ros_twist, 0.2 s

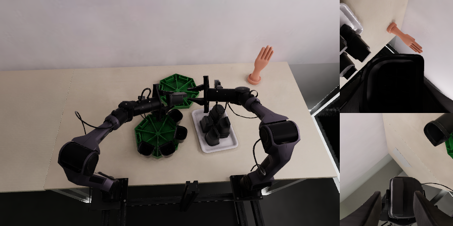R 360 -53 256, 26 92 -29, -65 -6 -76, 37. L 337 38 249, 49 -79 -38, 66 5 75, 60. Camera -178 41 1010, 50 0 -86, -1 -100 -1

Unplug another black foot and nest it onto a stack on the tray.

right_twist: {linear: {x: 0.013, y: 0.059, z: -0.022}, angular: {x: 0.00, y: 0.00, z: 0.00}}
right_gripper: {position: 0.038}
left_twist: {linear: {x: 0.000, y: 0.000, z: 0.000}, angular: {x: 0.00, y: 0.00, z: 0.00}}
left_gripper: {position: 0.046}
